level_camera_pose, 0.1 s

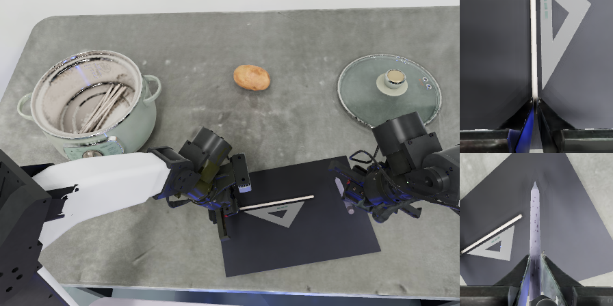R 171 620 252, -31 92 23, 84 38 -39, 9. L -35 704 272, 41 91 5, 15 -1 -99, 3. Camera 720, -6 87 49, 100 7 0
R543655313469592523584538461009 L491676318541591505515499401003

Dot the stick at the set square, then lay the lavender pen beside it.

R543656313475590534590535473000 L491676318541591505515499401000
